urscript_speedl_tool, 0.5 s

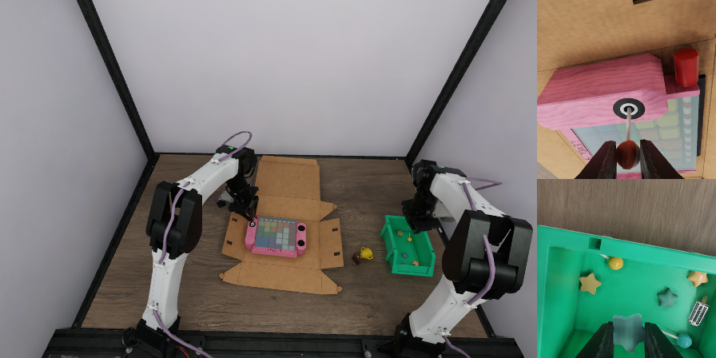R 468 701 443, 23 97 1, 10 -1 -100, 16. L -46 717 493, 26 95 -15, 32 6 95, 13. Camera 804, 1 73 68, 100 -1 0

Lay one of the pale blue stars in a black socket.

speedl(in_tool([0.000, 0.000, 0.000, 0.00, 0.00, 0.00]), a=5) # right
rq_move(217) # right
speedl(in_tool([0.007, 0.000, 0.018, 0.00, 0.00, 0.00]), a=5) # left
rq_move(229) # left
